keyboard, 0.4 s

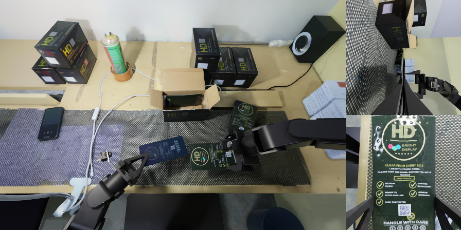R 199 533 139, -42 91 -1, -6 -2 100, 89. L -83 514 125, 68 11 73, 13 -99 4, 2. Base. Camera 624, 2 88 48, 100 -2 0

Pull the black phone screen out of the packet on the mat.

R> a2 f15 s30 k2 e1 l1 x10 L> d26 f17 w32 k1 e6 j3 x2 B 0 0 -0.1
